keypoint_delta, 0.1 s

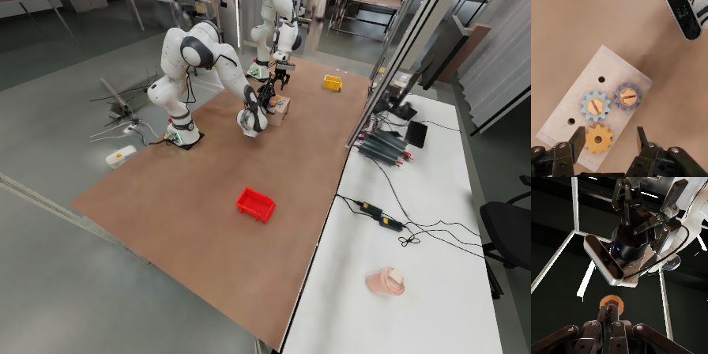R 63 541 1115, 33 -63 70, -77 25 59, 9. L 120 659 1254, -11 97 -23, -96 -16 -23, 63. Camera 882, 5 80 59, 100 -6 0

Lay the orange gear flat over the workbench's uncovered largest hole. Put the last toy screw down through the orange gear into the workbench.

R501502499494502506509497495 L500481502509493486471494475
